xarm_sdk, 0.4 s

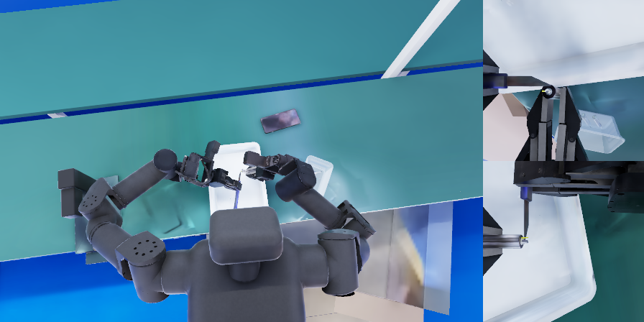R 347 -40 129, 10 56 -82, 98 -17 1, 13. L 289 17 142, -21 -71 -67, -10 -66 74, 15. Camera 23 1 1298, 30 -1 -95, -4 -100 -1
right.set_servo_cartesian([346.6, -40.1, 128.6, 179.6, -34.6, 80.2])
right.set_gripper_position(105)
left.set_servo_cartesian([289.2, 17.3, 142.2, 132.1, 3.6, -12.8])
left.set_gripper_position(120)

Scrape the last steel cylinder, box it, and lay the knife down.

right.set_servo_cartesian([346.3, -40.1, 128.4, 179.7, -34.5, 80.1])
right.set_gripper_position(0)
left.set_servo_cartesian([285.8, 28.5, 147.7, 132.2, 3.6, -13.1])
left.set_gripper_position(0)
